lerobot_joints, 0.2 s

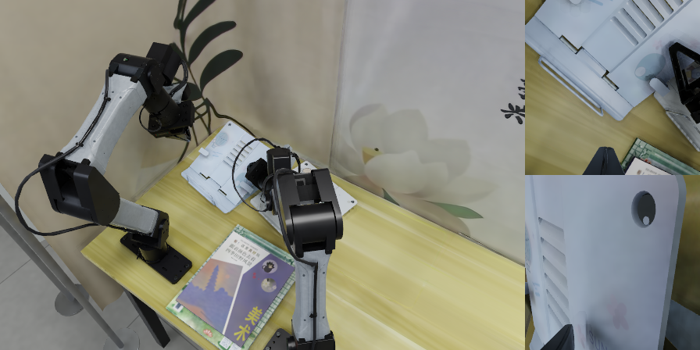R joints 45 116 57 29 -15 49, 336 168 60, 41 78 -47, 29 -60 -74, 36. L joints 19 63 76 -84 10 -20, 201 267 238, 36 -6 -93, 55 -79 27, 0. Camera -238 -290 896, 52 39 -76, 60 -80 0
{"right_j1.pos": 45.1, "right_j2.pos": 115.6, "right_j3.pos": 57.1, "right_j4.pos": 29.0, "right_j5.pos": -15.3, "right_j6.pos": 48.5, "right_grip.pos": 36, "left_j1.pos": 18.8, "left_j2.pos": 62.8, "left_j3.pos": 76.2, "left_j4.pos": -84.3, "left_j5.pos": 10.2, "left_j6.pos": -19.6, "left_grip.pos": 0}

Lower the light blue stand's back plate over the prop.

{"right_j1.pos": 46.0, "right_j2.pos": 115.3, "right_j3.pos": 62.7, "right_j4.pos": 15.2, "right_j5.pos": -11.0, "right_j6.pos": 51.8, "right_grip.pos": 42, "left_j1.pos": 18.8, "left_j2.pos": 62.8, "left_j3.pos": 76.2, "left_j4.pos": -84.3, "left_j5.pos": 10.2, "left_j6.pos": -19.6, "left_grip.pos": 0}
